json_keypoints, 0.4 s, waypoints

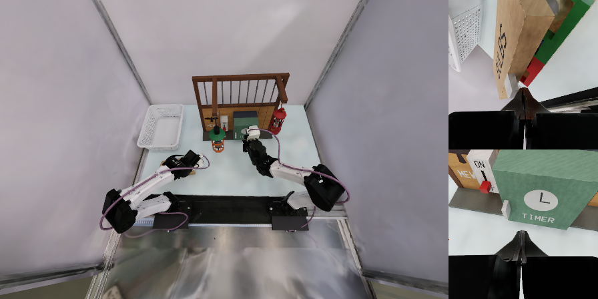R 343 -87 178, 95 23 -21, 23 -97 -1, 0. L 188 291 127, 51 30 -81, -71 -39 -59, 0. Camera -180 7 961, 50 2 -86, 1 -100 -2
{"right": {"points": [229.3, -114.8, 202.7, 341.0, -77.3, 178.1, 345.7, -96.8, 177.8]}, "left": {"points": [126.5, 255.3, 223.7, 180.5, 286.8, 120.8, 194.6, 294.7, 132.5]}}

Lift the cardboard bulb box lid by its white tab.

{"right": {"points": [229.3, -114.8, 202.6, 341.0, -77.5, 178.0, 345.7, -96.9, 177.7]}, "left": {"points": [177.4, 260.7, 253.6, 232.1, 288.6, 149.9, 246.5, 296.2, 161.5]}}
